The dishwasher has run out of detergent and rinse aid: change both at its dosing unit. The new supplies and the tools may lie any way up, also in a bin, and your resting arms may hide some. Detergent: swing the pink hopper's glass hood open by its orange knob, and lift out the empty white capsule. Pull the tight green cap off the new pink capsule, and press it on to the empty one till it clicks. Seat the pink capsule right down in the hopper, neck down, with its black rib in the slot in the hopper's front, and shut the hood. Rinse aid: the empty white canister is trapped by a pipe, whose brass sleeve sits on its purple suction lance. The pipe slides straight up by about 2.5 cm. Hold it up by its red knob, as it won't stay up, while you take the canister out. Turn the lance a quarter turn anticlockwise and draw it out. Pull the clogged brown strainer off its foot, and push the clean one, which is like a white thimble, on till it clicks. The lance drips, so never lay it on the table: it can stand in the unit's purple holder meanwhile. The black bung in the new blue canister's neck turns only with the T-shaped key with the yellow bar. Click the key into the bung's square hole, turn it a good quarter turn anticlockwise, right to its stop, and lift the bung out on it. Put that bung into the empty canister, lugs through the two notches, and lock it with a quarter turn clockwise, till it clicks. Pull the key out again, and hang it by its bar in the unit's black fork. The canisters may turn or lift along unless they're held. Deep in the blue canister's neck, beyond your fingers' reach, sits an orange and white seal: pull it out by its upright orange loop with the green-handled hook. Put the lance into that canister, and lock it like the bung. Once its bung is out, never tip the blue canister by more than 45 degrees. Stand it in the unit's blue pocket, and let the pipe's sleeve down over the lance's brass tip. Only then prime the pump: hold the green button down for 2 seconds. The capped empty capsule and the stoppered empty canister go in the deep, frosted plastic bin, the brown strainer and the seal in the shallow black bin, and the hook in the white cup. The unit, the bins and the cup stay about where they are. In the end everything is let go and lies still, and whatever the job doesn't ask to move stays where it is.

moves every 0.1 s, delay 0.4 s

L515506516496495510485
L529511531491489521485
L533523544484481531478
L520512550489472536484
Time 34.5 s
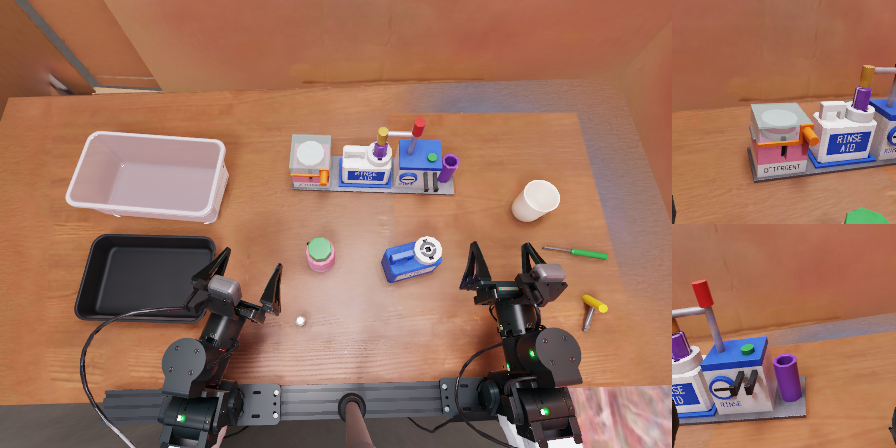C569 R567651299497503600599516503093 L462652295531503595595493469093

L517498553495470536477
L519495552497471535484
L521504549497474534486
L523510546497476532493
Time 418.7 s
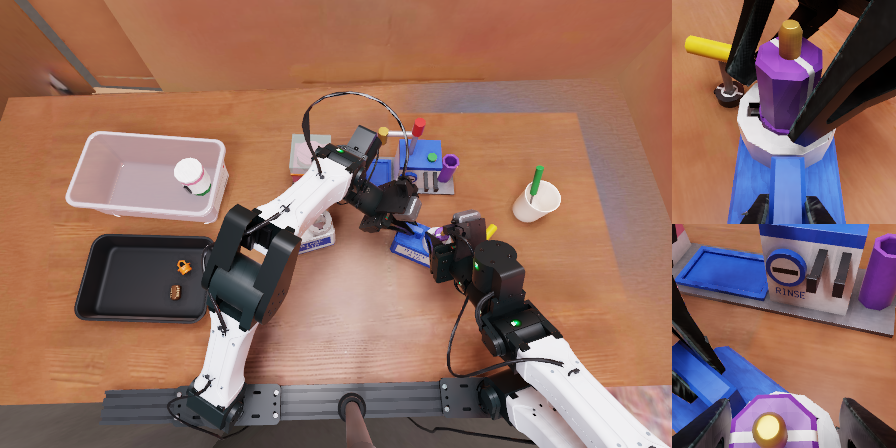C569 R546672312474553581596506528047 L536674314579550464459500409014

R507496503503504500500 L499500502
R507496503502504500500 L499500502
R508496503502505500500 L499500502
R507496503502505500500 L499500502
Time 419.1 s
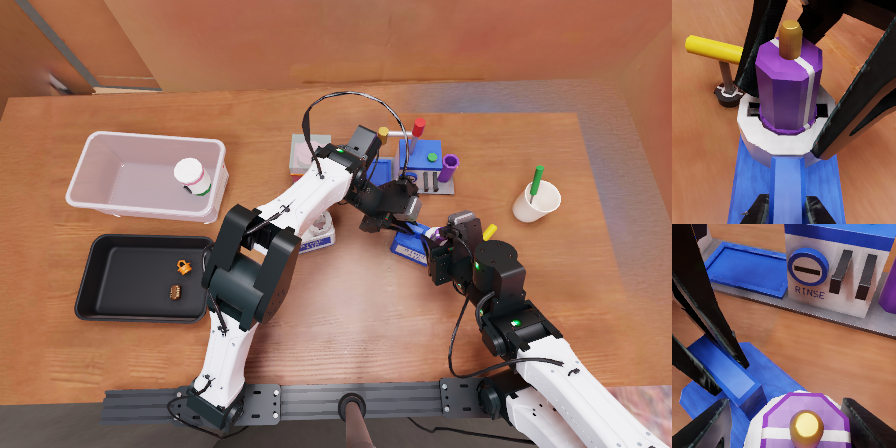C569 R544672311469553579594506533047 L536674314579550464459500409014

R508496503502505500500 L499500502
R508496503502505500500 L499500502
R508496503502505500500 L499500502
R508497503502505500500
R508497503502505500500 L499500502
R507498503502504500500
R506498503502504500500
R506498502501504500500
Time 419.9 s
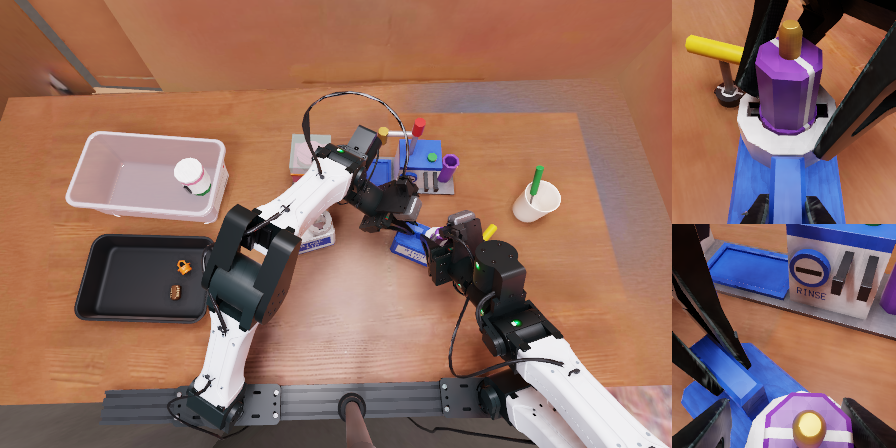C569 R544671311469552579594506533047 L536674314579550464459499409014

R505498502501504500500
R505498502501504500500
R506498502501504500500
R506498502501504500500
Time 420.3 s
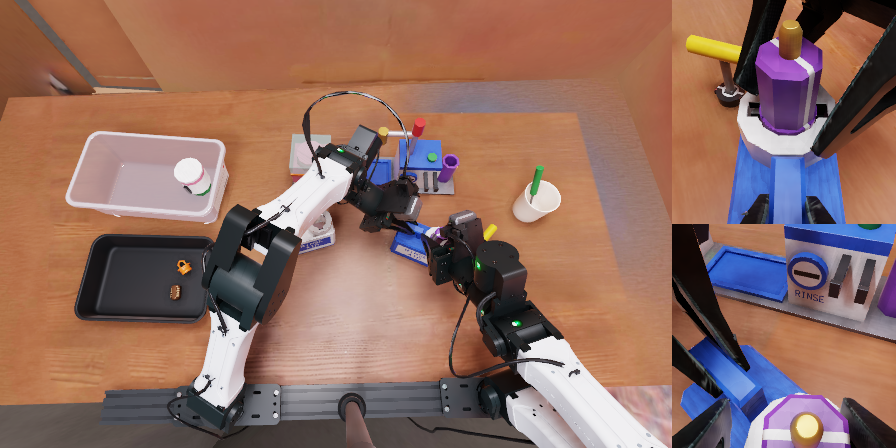C569 R545671312469552580594506533047 L536674314579550465459500409014

R505498502501504500500
R505498502501504500500
R506499502501504500500
R506499502501504500500
R505499502501504499500
R505498502501504500500
R506498502501504500500
R506498501502505498500
R507498500503506496500
R510498500503508495500
R512498500503508494500
R512499501503508496500
R510500501502506497500
R506502500500503498500
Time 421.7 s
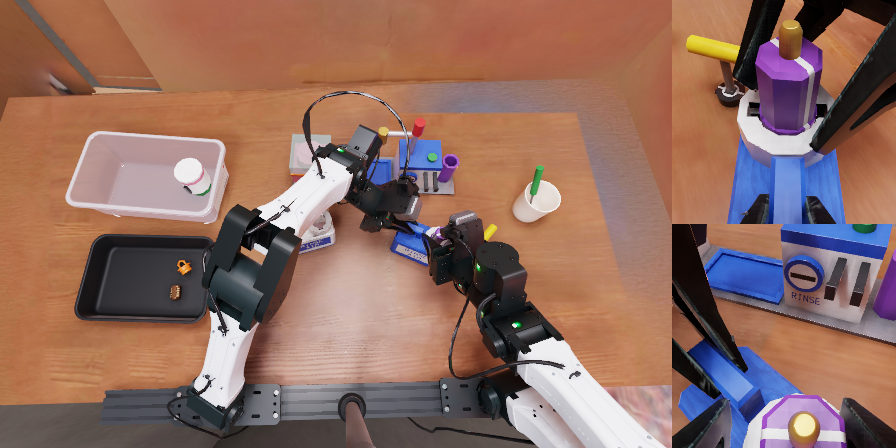C569 R545670312471551581595504532047 L536674314579550465459500409014

R502500501500501499500
R502500501501501500460
R502500500501501500460
R502500500500502499475
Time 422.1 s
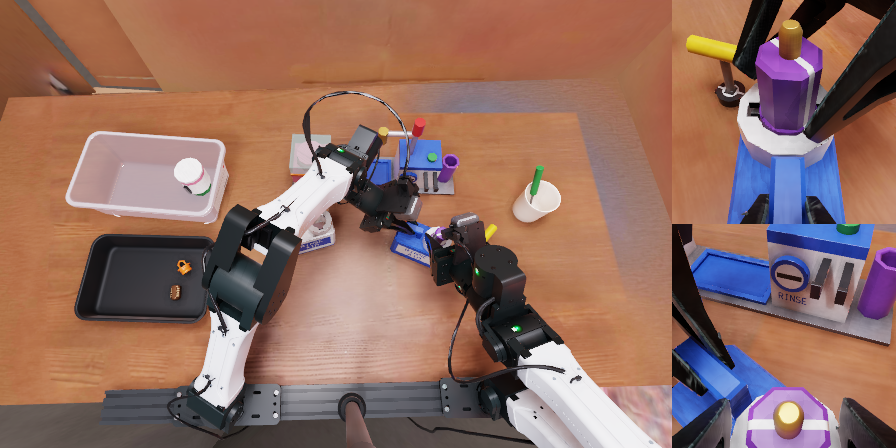C569 R547670311475551583596501528047 L536674314579550465459500409014

R502500500500501500474
R502499501500502500474
hold
hold
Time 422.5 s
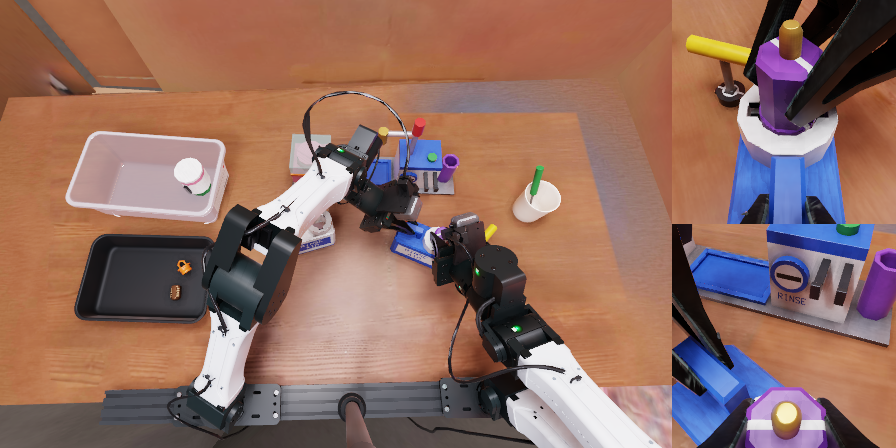C569 R547670311475550583596500529026 L536674314579550465459500409014

R505502500499512499490
R507504500498522498490
R508503500498529498490
R509503500498531500490
R508499501501532501490
R507496502503532502490
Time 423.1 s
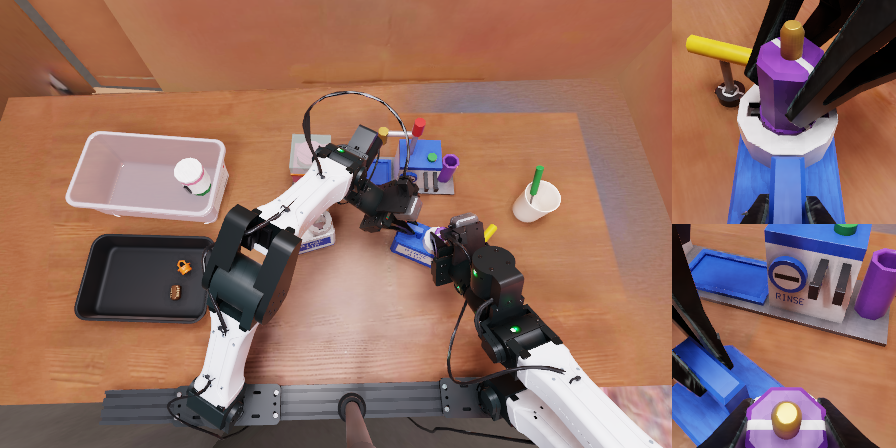C569 R547670311479550584597499525026 L536674314579550465459500409014

R506494503504532502490
R505492503506531503490
R505491503507531503490
R503491503507530503490
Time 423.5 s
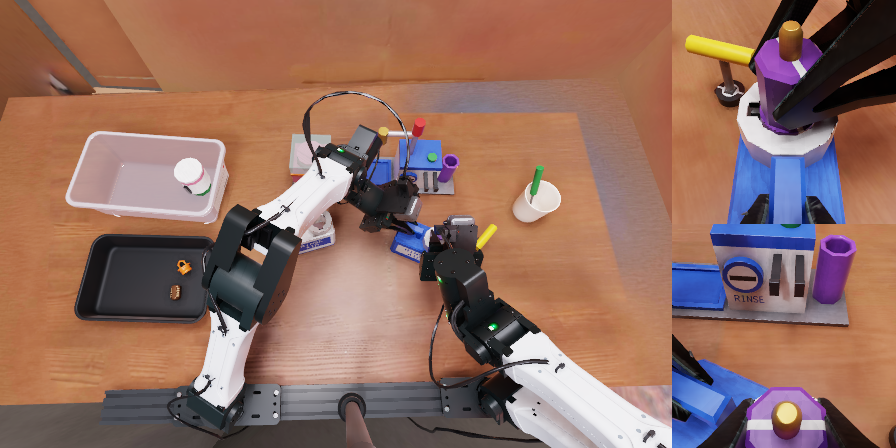C569 R547670311504552586600498497026 L536674314579551465459500409014

R501490504508530503490
R500490504509529503490
R499490504510520502490
R499491505512513504490
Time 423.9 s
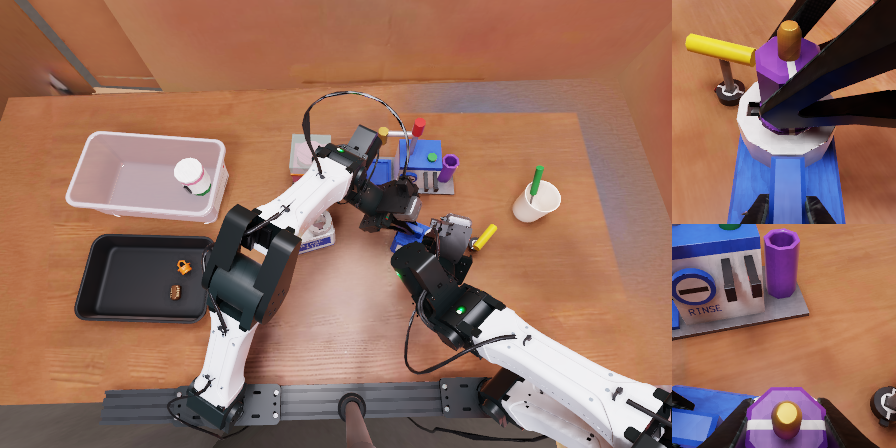C569 R548670311529552580595497468026 L536674314579551465459500409014

R503494505509502504490
R506496504507494504490 L501500500498498501490
R505497502505494503490 L501500500497499501490
R505497500502497500490
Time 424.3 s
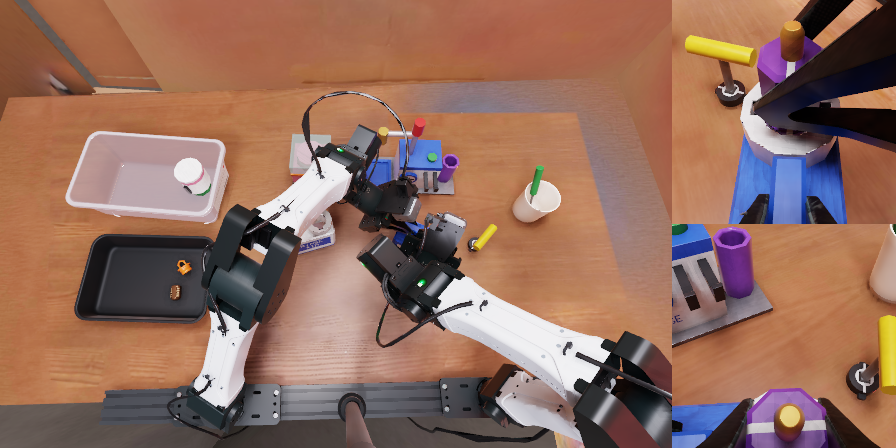C569 R548670311547552571585494448027 L536674314579551465458502409014

R502498500500499499490
R500500499500499500490
hold
R501500500
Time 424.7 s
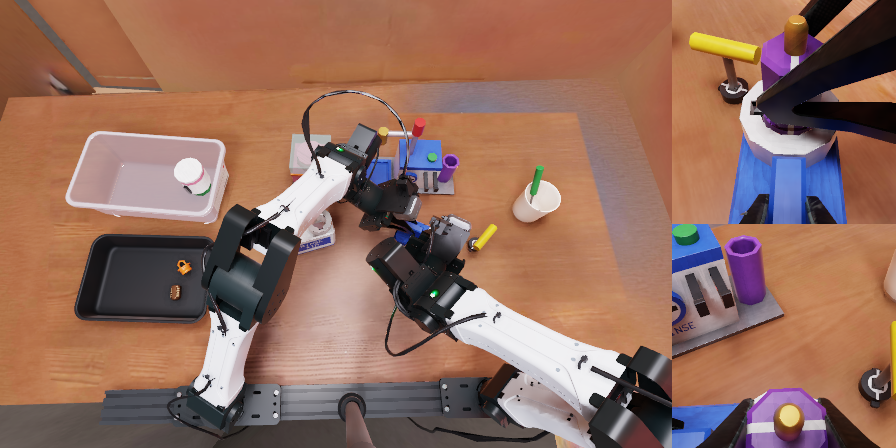C569 R548670311541550576588500452027 L536674315578552465459501409014

hold
hold
R501500499501500501522
R501500499501500501522
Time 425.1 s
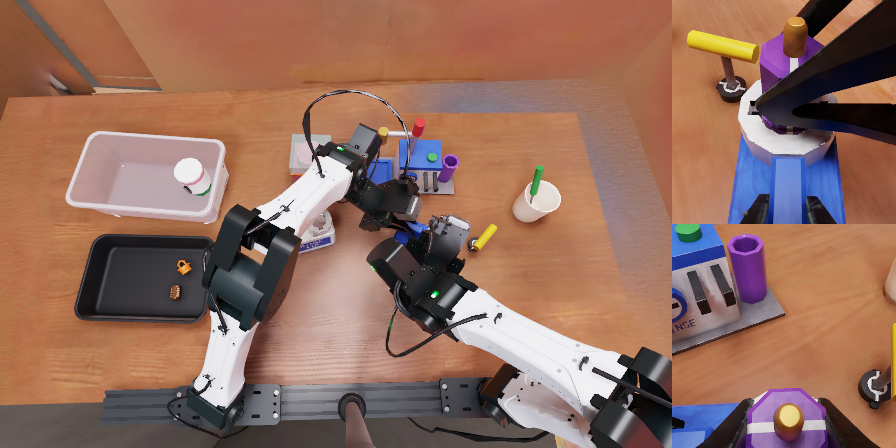C569 R548670311541551576588499453027 L536674315578552465459500409014

R501500499500501501518
R502497501
R502495501
R503494501503502499500
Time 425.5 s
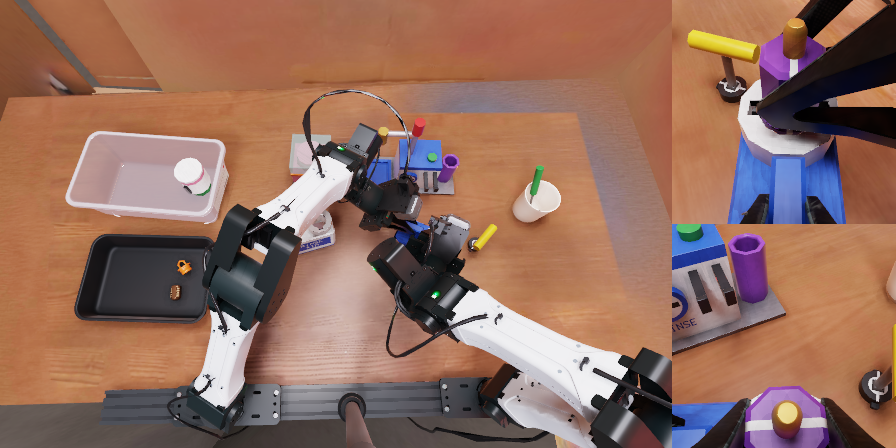C569 R548671311540551576589499454038 L536674315578552465459500409014

R503494501503502499500
R503494501503502499500
R503494501503502499500
R503494501503502499500
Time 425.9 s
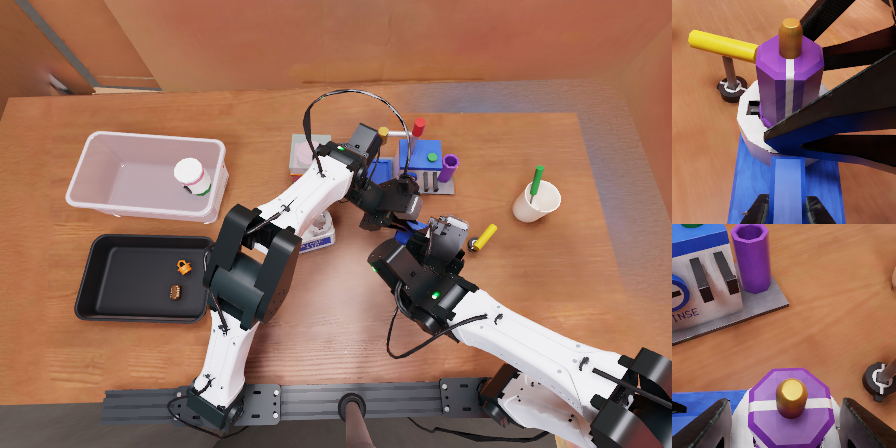C569 R547672311538553576589500455047 L536674315578552465459500409014

R495480492506502499500
R487466482508503500500
R486462492511497503500
R489465507515491508500
R500471524513480504500
R510481534509470493500
R509490540505460484500
R498500540502452479500
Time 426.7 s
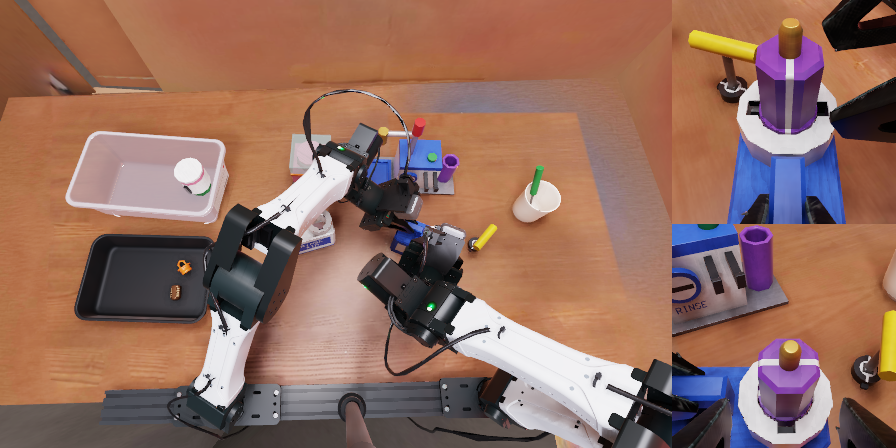C569 R544665307535550579591502458047 L536674315578552465459500409014

R487501540503446481500 L500487500
R478497541506443485500 L501473501500500499490
R474495540508442489500 L500463504
R471486540511441493500 L499453507503499497490
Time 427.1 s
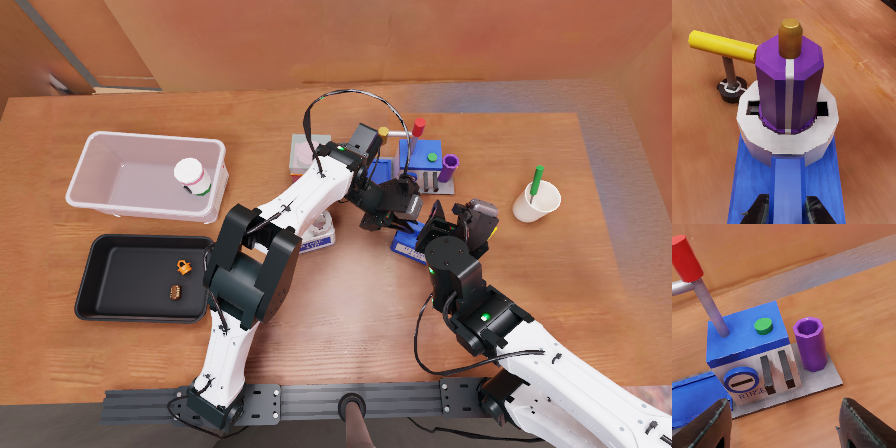C569 R550654320514533593596519479047 L536674315578552465459500409014

R470475539514444497500 L496448513507497496490
R470474534515448499500 L492444517509495494490
R466483526511461500500 L479443525510491494490
R464490520507474500500 L468439530511487494490
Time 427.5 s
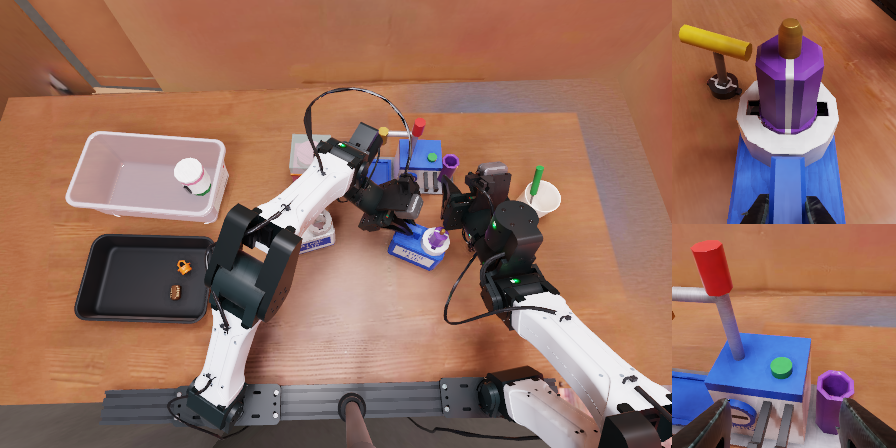C569 R553654336478529593597507521047 L535673314576553463459494409014

R473494510505485500500 L462430534514485493490
R484494506504492500500 L460425532514484493490
R492495503503495500500 L461432532514484493490
R494495504502496500500 L460443531513484494490
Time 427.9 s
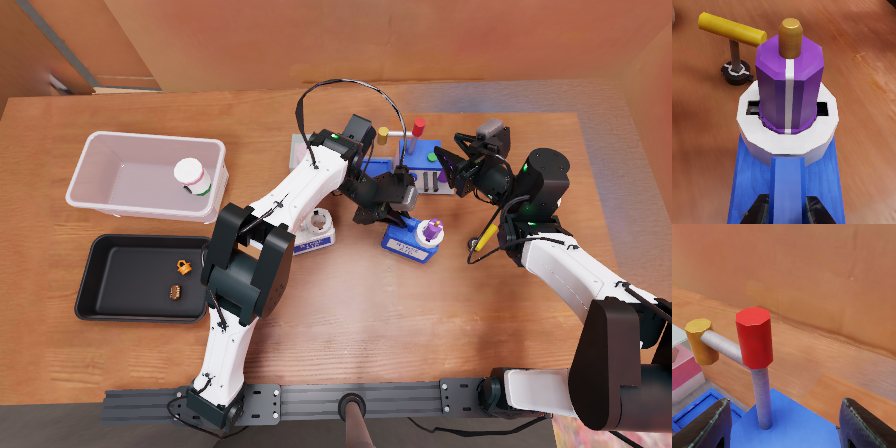C569 R548650350441520578580502560047 L531672318576556467464494407014

R495496505502497500500 L462460530512485495490
R495496505502497500500 L465471529511486496490
R495497505502497500500 L477472526512490497490
R495497505502497500500 L489468525512494497490
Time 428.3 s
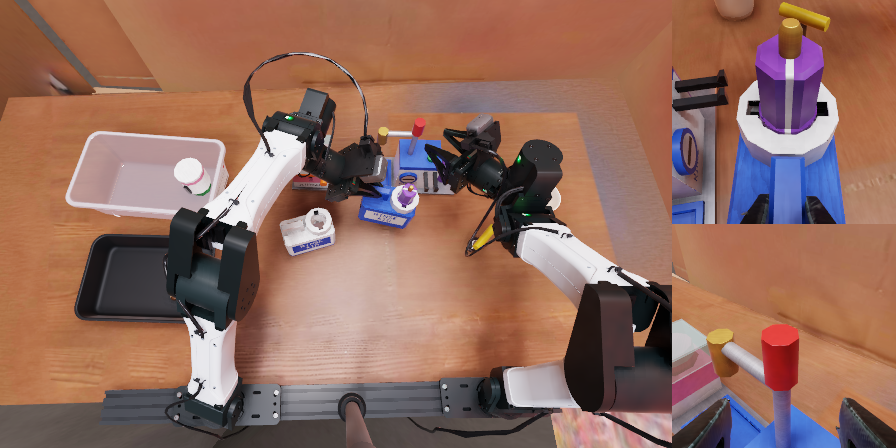C569 R544649351436519574576501565047 L517663332581558487481504402014

R496497505502497500500 L498466525513498496490
R496496505502498500500 L502468527513499496490
R496496505502498500500 L503472528512500496490
R496496505502498500500 L501475524510500496490
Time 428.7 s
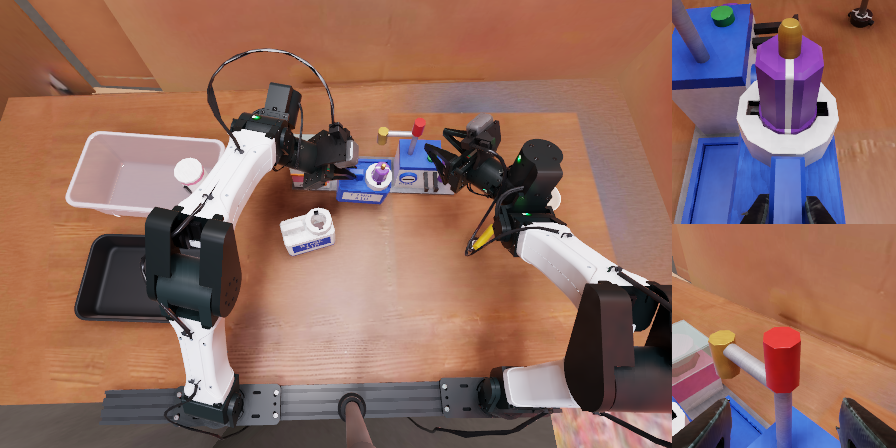C569 R544649351435518574575501566047 L506665342581559502495511401014

R496496505502498500500 L501476520509500496490
R496496505502498500500 L500475519509500495490
R496496505502498500500 L501469516510500495490
R496497503 L501468513510500496490
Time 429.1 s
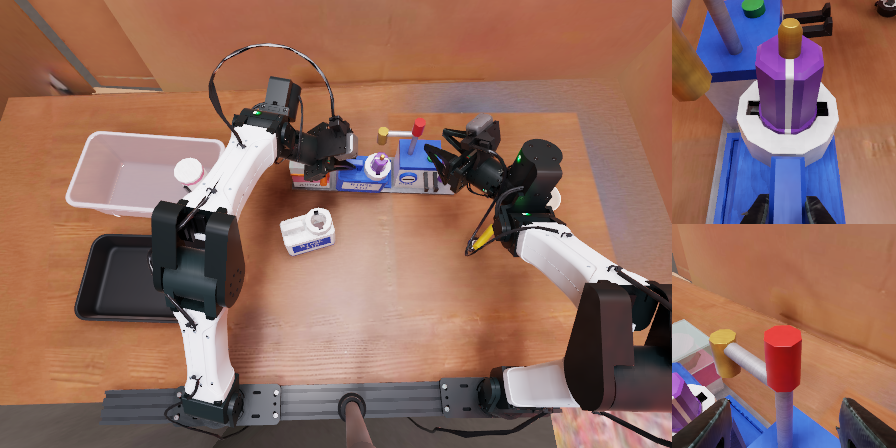C569 R544649351435518574575501566047 L506667348580559506496515401014

R497499502 L500468510509500496490
L500468510509500497490
L500468509509500497490
L499468509509500497490
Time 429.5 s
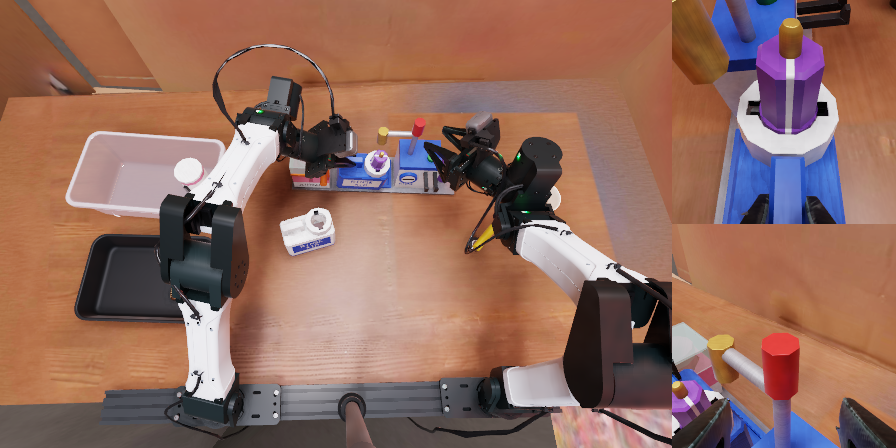C569 R543648352435518574575501566047 L507670351581558506497515401014

L500468509509500497490
L499468509509500497490
L499468509508500497490
L499468509508500497490
L500468509509500497490
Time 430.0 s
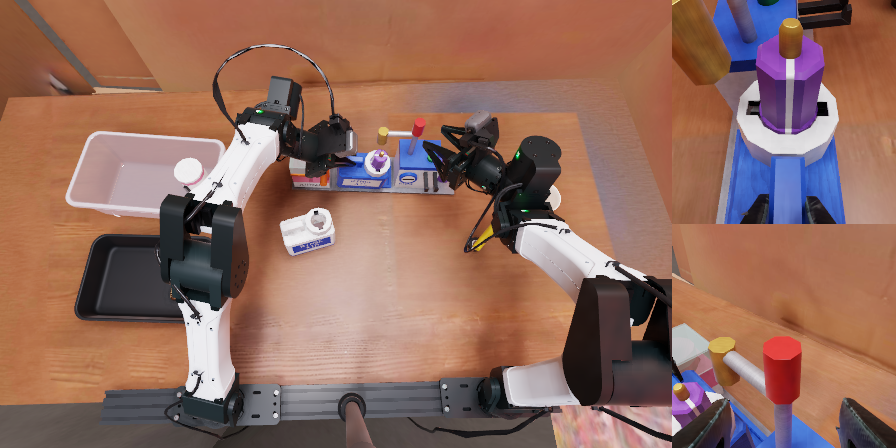C569 R543648352434517573574501567047 L507670351581558506497516401014

L500468509509500497490
L499468509508500497490
L499468508508500497490
L499468509509500497490
L499468509508500497490
L499468508508500497490
L499468508509500497490
L499468508508500497490
L499468508508500497490
L499468508508500497490
L499468508508500497490
L499468508509500497490
L499468508508500497490
L499468508508500497490
R495500504 L499468508508500497490
R490501509499500501500 L499468508508500497490
R488502513 L499468508508500497490
R489504515499501500500 L499468508508500497490
R491504515 L499468508508500497490
R492503514 L500470507508500497490
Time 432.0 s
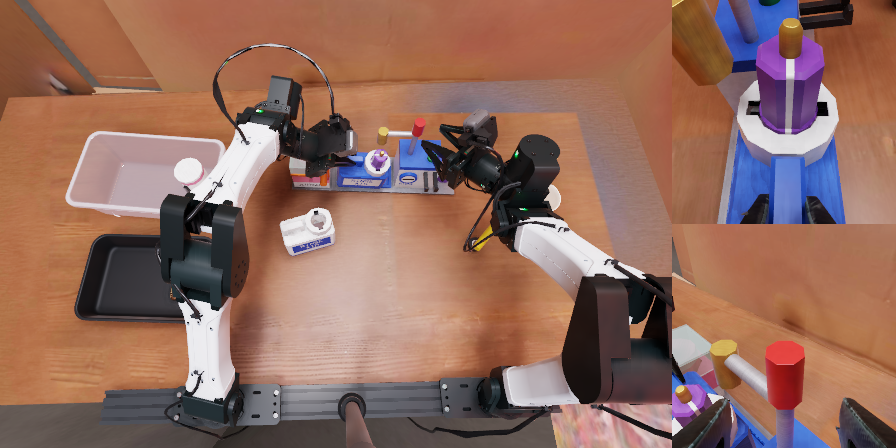C569 R541648353433517572573500568047 L507670352581558506497516401014

R494502512499503501500 L501474504506501497490
R496502511499503501500 L502478501505501497490
R499502508498503501500 L502479500505501497490
R502502505498503501500 L502481499504501497490
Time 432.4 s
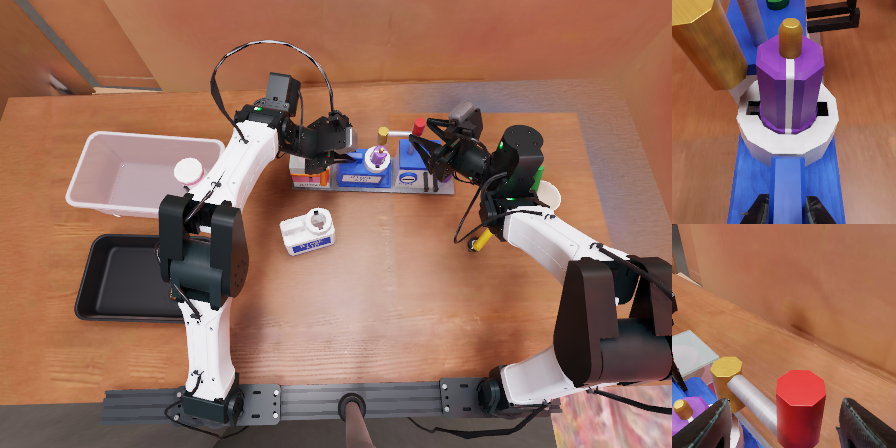C569 R536649357431517570571500570047 L506668353581558508497518402014

R503502503499503501500 L502482499504501497490
R503503503 L502481499504501497490
R503503502 L502481499504501497490
R502504502498502500500 L502481499504501497490
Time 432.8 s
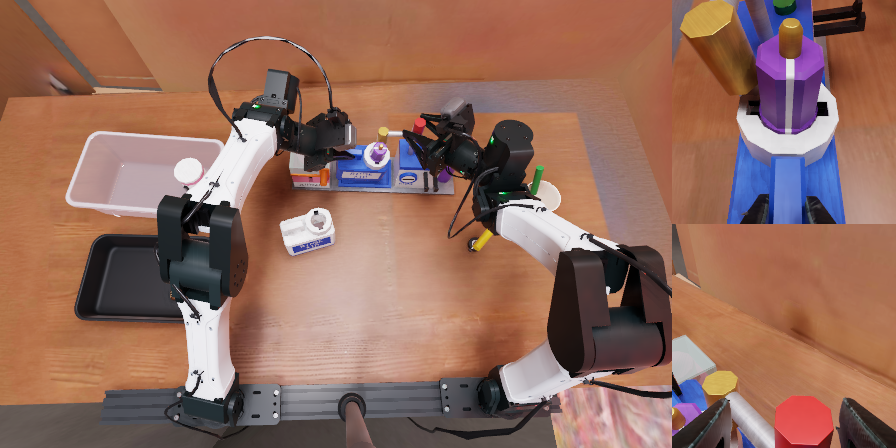C569 R534649359431517570571499570047 L506667354581558509497519402014

R502503502 L502481499504501497490
R502503502 L502481499504501497490
R502503502498502500500 L502482499504501497490
R503504501498502500500 L502483498503501498490
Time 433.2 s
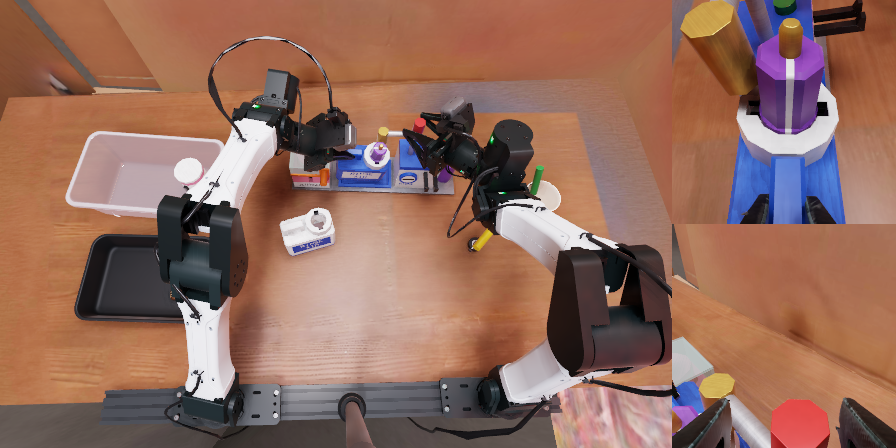C569 R534649359431516571572498570047 L506667354581558509497519402014

R502503501 L501484498503501498490
R502503501 L501486499503501499490
R502503501 L501486499503501499490
R502503501 L501486499503500499490
R502503501 L501486499
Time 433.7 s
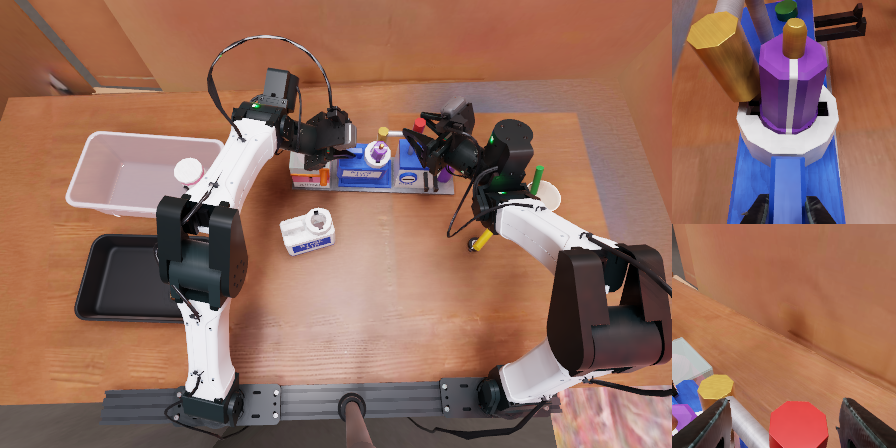C569 R534649360431516571572498570047 L506666354582557509497520402014

R502503501 L501487499
R501502500 L501487499
L501487499
L501487499
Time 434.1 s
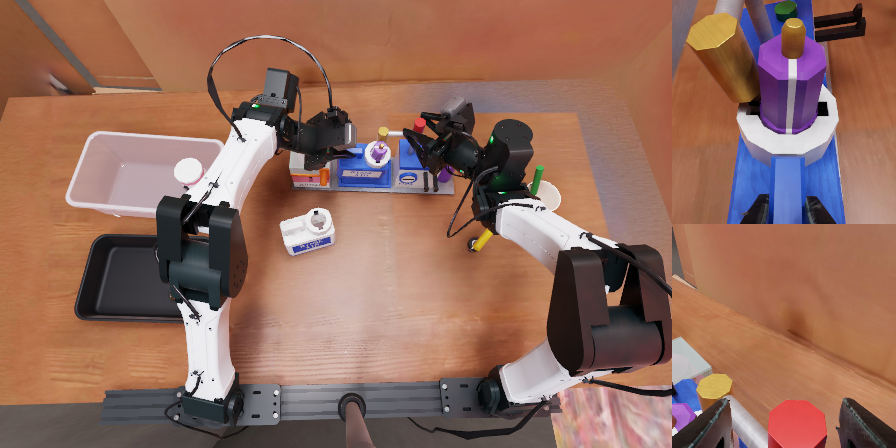C569 R534649360432516571572499569047 L506665354582557509497521402014

L501487499
L501487499
L500488499
L500489499
L500491499
L500495500
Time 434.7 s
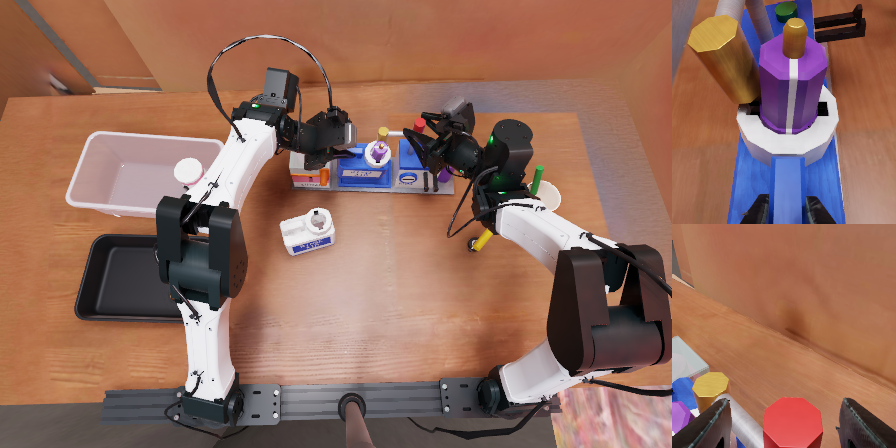C569 R534649360432517572573499569047 L506665354582557510497521402014

L500496500
L500496500
R500501500500500500467 L500496500
R500501500500500500467 L500496500
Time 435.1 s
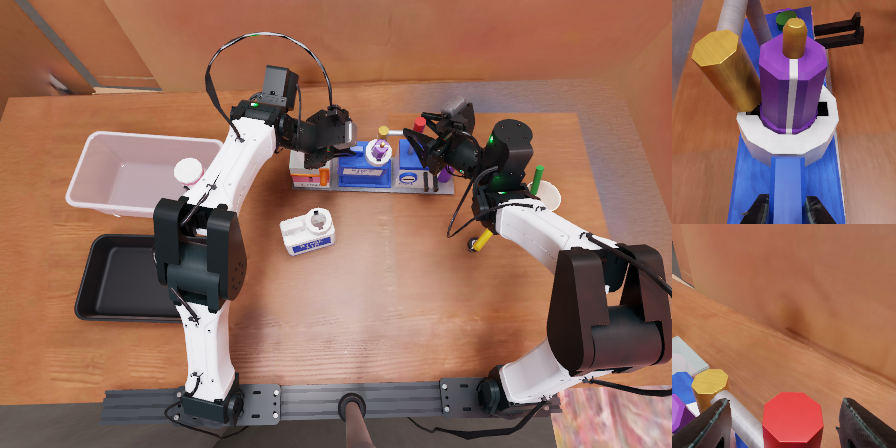C569 R534649360432517572573499569047 L507663354582556510497522403014

R500501500500500500484 L500496500
R500501499500500500495 L500497500
R500501499500500500495 L500497500
R499501499500499500495 L500497500
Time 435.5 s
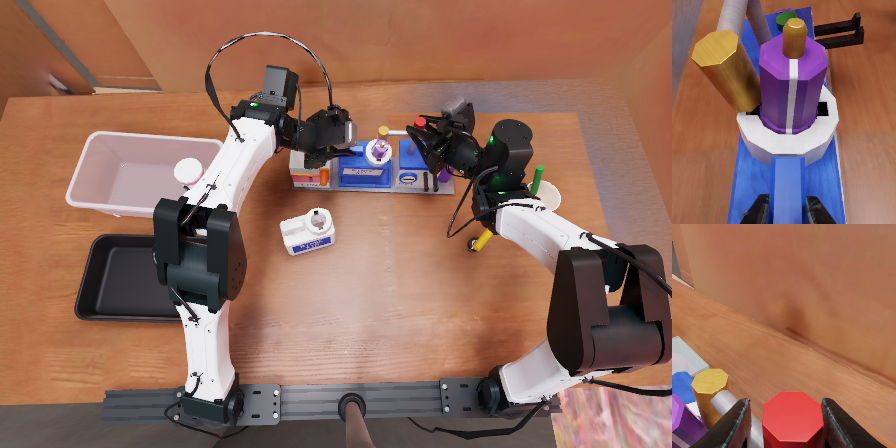C569 R534649360433517572573499568025 L507663354582556510497522403014

R499491498501499500505 L500497500
R500481497 L500497500
R499475496501498500500 L500497500
R497468495502497501500 L500497500
R497458495508497502500
R496449494514497503500
R496441494517497504500 L500503500
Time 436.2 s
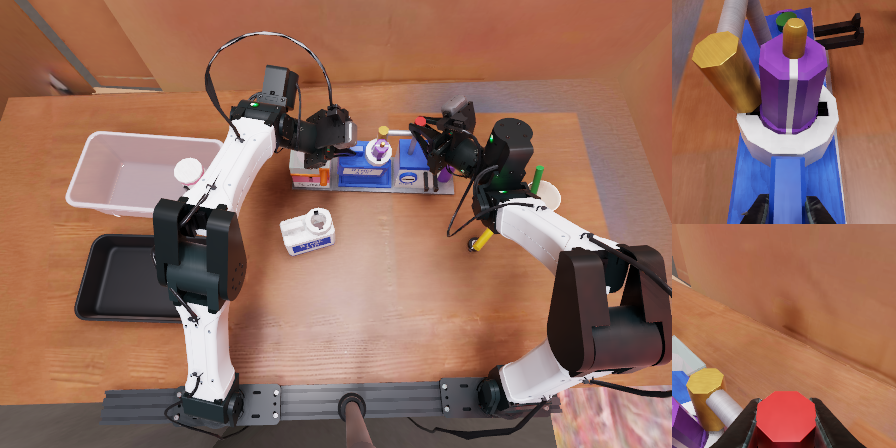C569 R535649360433519572574500568020 L507663354582556510497523403014

R496432494521496504500 L500504500
R495424493524496503500 L499507500
R495418492527496502500 L499510499497500501490
R496422492525496501500 L499512499496500501490
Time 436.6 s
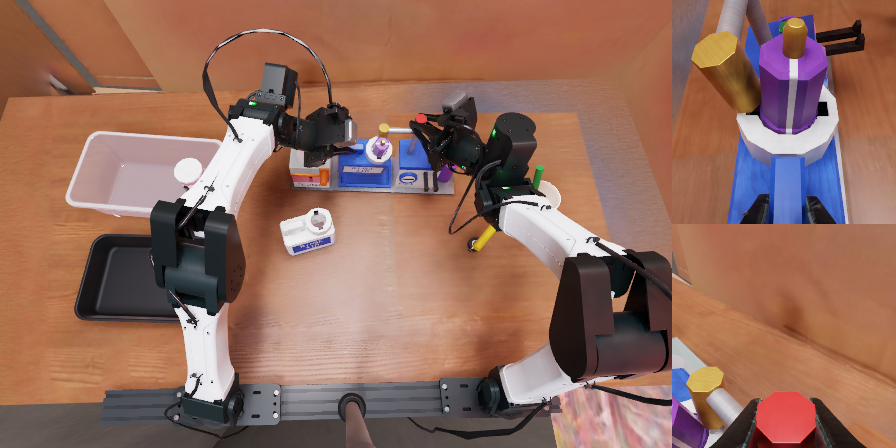C569 R535647360433519572574500568020 L507661354582555511497524403014

R496427491524496500500 L499513499496500501490
R497432494522497499500 L499513499496500501490
R498436496521498499500 L499513499496500501490
R498435496522498499500 L498513499496500501490
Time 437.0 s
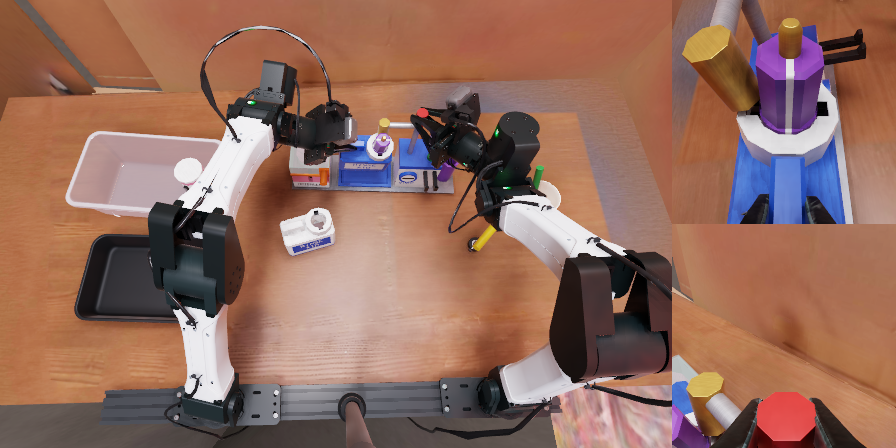C569 R534643361433514573573500568020 L507659354583554512497526404014

R498435496522498499500 L498513499496500501490
R498453496515499499500 L499513499496500501490
R499470496508499498500 L499513498496500501490
R500486497503499498500 L500513498496500501490
R500501497497500497500 L500513498496500501490
R500500497498500498500 L500513498496501501490
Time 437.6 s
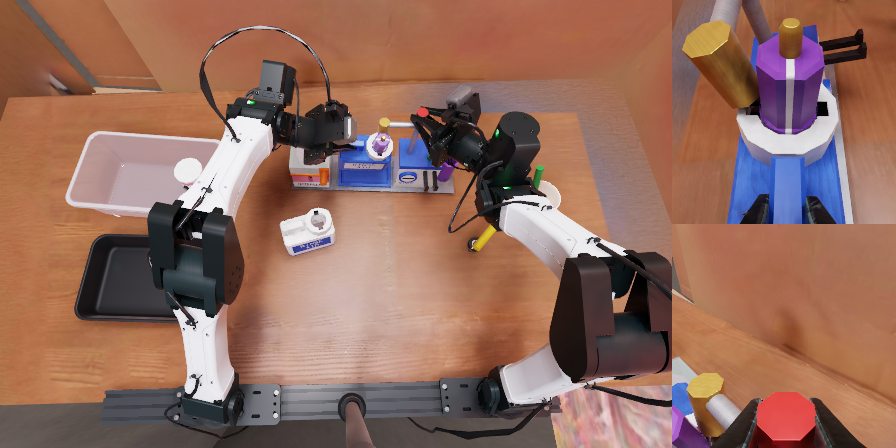C569 R534643361433514573573500568020 L507659354583554513498526404014

R500496497 L500513498496501501490
R500494496 L500512499497501501490
R500493497 L500512499497500501490
R500493497 L500512499497500501490
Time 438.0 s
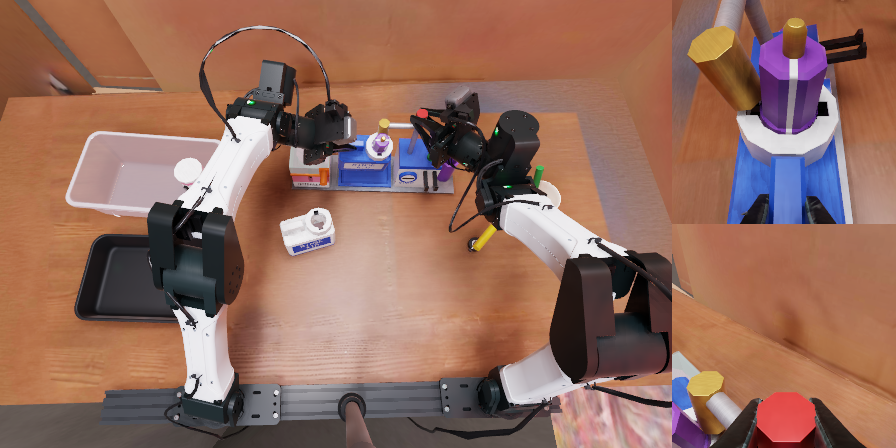C569 R534644361433516572573500568020 L507659354583554512498526403014

R500493496 L500512499497500501490
R500493497 L500512499497501501490
R500493496 L500512499497501501490
R500493496 L500512499
R500493496 L500512499497500501490
R500493497 L500512499497500501490
R500493496 L500512499497500501490
R500493497 L500512499497501501490
R500493497 L500512499497501501490
R500493497 L500512499
R500493497 L500512499
R500493497 L500512499497500501490
R500493497 L500512499
R500493497 L500512499497501501490
R500493497 L500512499497501501490
R500493497 L500512500
R500493498 L500512500
R500494498 L500512500
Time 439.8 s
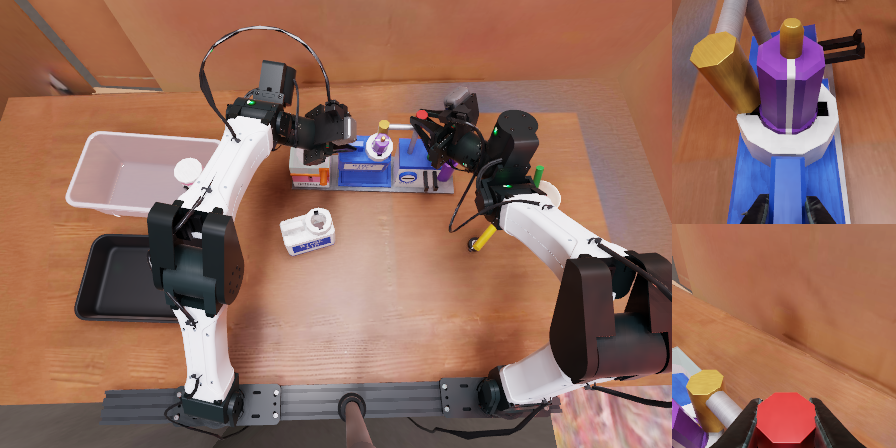C569 R534645361433518572574500568020 L507659354583554512498525403014

R500493498 L500512500
R500494498 L500497502501501499490
R500493498 L500483504505501496490
R500493498 L500488505504501496490
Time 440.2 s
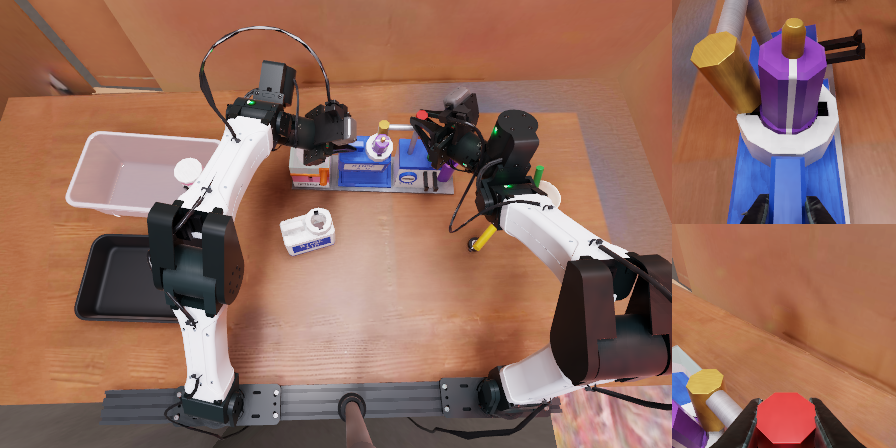C569 R534645361434518573574500568020 L507659354583554512498525403014

R500494498 L500493506503502497490
R500495498 L499497508503502497490
R499495498 L499501509503502497490
R500495498 L499505510502502497490
R500495498 L499508512502502497490
R500496498 L498514513502501499490
R500496498 L497519515501501500490
R499496498 L495528512499500502490
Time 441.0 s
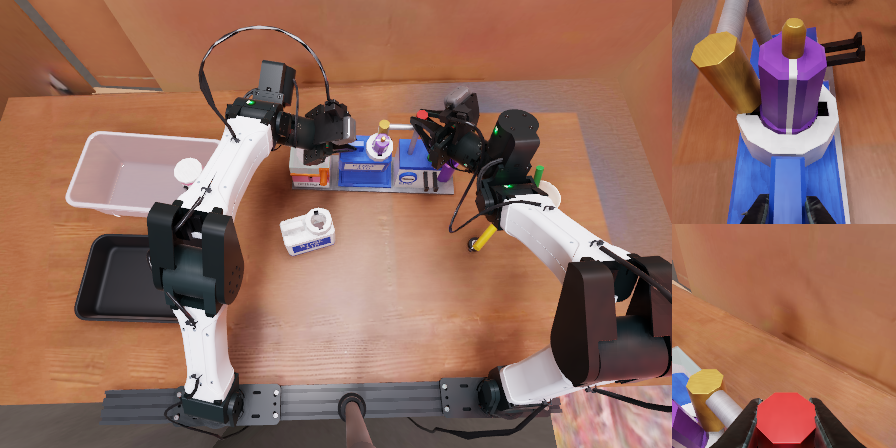C569 R534645361434518573574500567020 L507659354584554512497525403014

R499496498 L494537509496499504490
R499496498 L492542509495498506490
R500496498 L491547508494497507490
R500496498 L490551508493497508490
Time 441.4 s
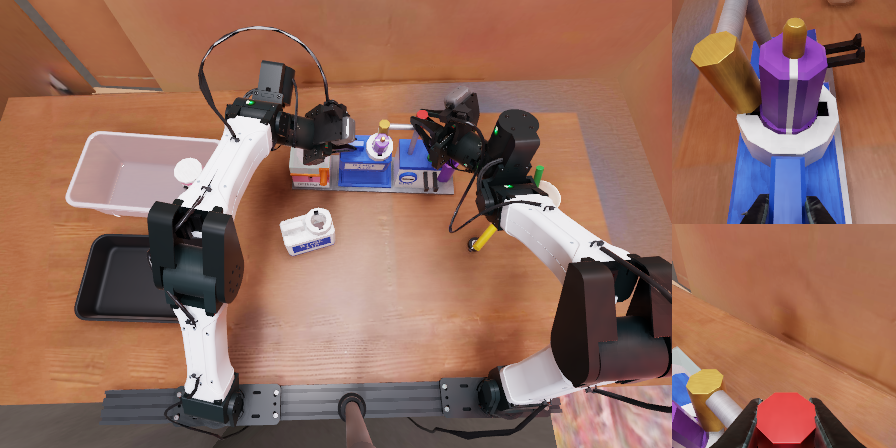C569 R534644361434518573574500567020 L507659354585552511497526403014

R499496498 L489555507493496509490
R499496498 L488558506492496510490
R500496498 L487560504490495511490
R499496498 L488557504490495510490
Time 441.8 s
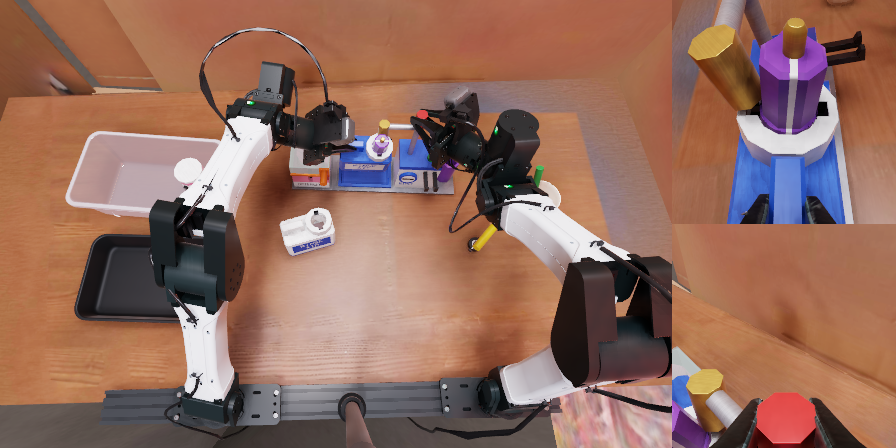C569 R534644361434518573574500567020 L507660354585552511496526403014

R499496498 L489553502491496509490
R500496498 L492556500490497508490
R500496498 L493561498489498509490
R499496498 L499544500493500503490
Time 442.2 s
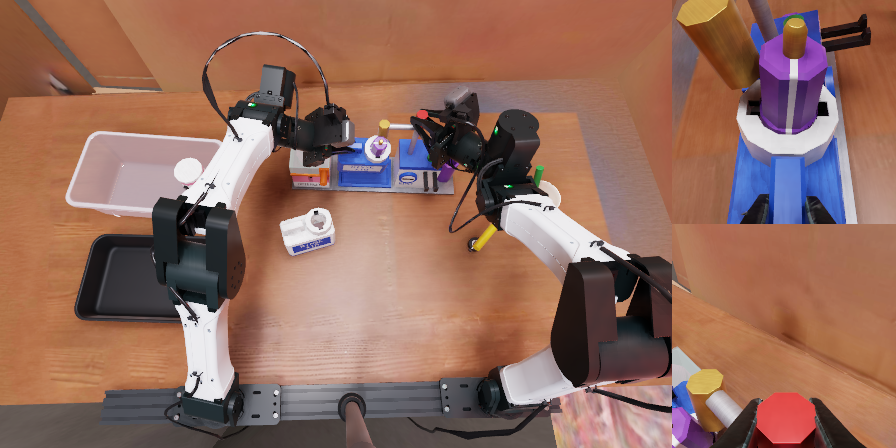C569 R534644361434518573574500567020 L506663355583555512497525403014

R499496498 L505525502497502497490
R499496498 L505519500497503496490
R499496498 L503522496494502498490
R500496498 L502524495493502499490
